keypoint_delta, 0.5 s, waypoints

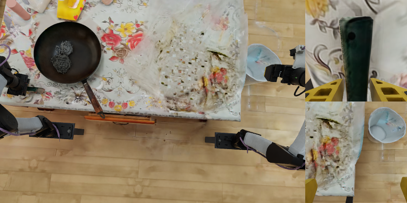R 520 719 242, 3 89 46, 100 -1 -4, 94. L -593 998 236, -15 99 3, 17 0 99, 29. Camera 1036, 4 98 17, 100 -4 0

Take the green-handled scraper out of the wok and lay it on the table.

L498513500488499469499498526
